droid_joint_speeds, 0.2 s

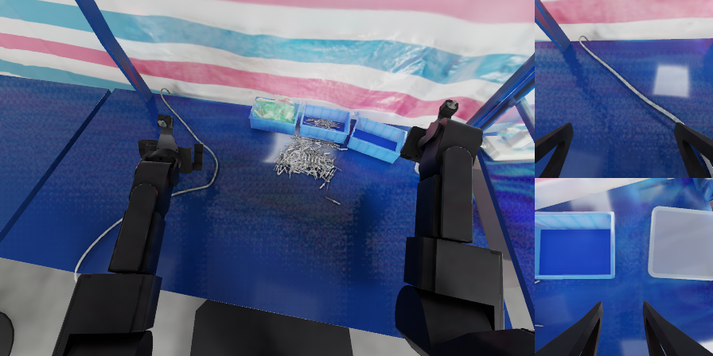R joints -15 7 -12 -91 0 -14 79, 569 -352 101, 43 -20 -88, -45 -89 -1, 40. L joints 7 -7 -1 86 0 -1 -34, 616 252 77, 85 5 -52, -1 -99 -13, 99. Torso joints 40. Base. Camera 221 23 584, 50 -1 -86, -1 -100 1

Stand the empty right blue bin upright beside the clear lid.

[0.00, 0.00, 0.00, 0.00, 0.00, 0.00, 0.00, 0.60, 0.00, 0.00, 0.00, 0.00, 0.00, 0.00, 0.00, 0.01, 0.000, 0.051, 0.004, 0.03]
